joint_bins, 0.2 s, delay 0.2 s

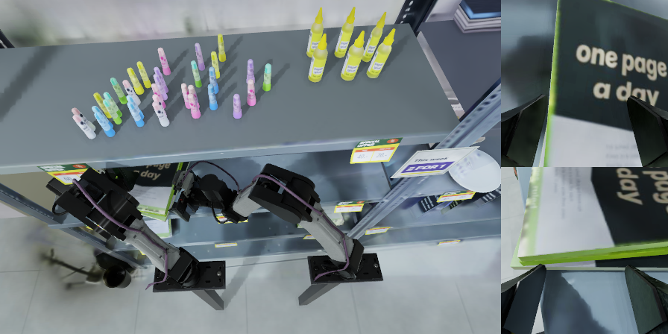R joints 61 133 65 55 -12 -3, 248 286 21, 28 93 -23, 96 -29 0, 87. L joints 56 110 56 0 63 31, 328 461 52, 89 -28 -37, -16 -93 32, 87. Camera -171 49 931, 50 -1 -87, -5 -100 -1

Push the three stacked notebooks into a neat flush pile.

128 128 128 128 128 128 255 128 128 129 127 129 128 255
